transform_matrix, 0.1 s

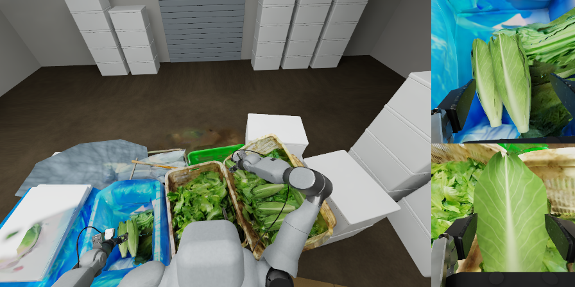R 649 -154 587, 50 21 -84, 54 -83 11, 72. L 276 548 476, 57 10 -82, 18 -98 0, 79. Camera -78 -18 1616, 68 -1 -73, -4 -100 -2
right matrix: 0.675 0.541 0.502 0.649 0.510 -0.833 0.212 -0.154 0.533 0.114 -0.838 0.587; gripper: 0.072
left matrix: 0.803 0.178 0.569 0.276 0.148 -0.984 0.100 0.548 0.578 0.004 -0.816 0.476; gripper: 0.079

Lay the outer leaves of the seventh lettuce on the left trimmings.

right matrix: 0.618 0.608 0.498 0.647 0.569 -0.783 0.250 -0.121 0.542 0.129 -0.830 0.585; gripper: 0.071
left matrix: 0.803 0.178 0.569 0.276 0.148 -0.984 0.099 0.547 0.578 0.005 -0.816 0.476
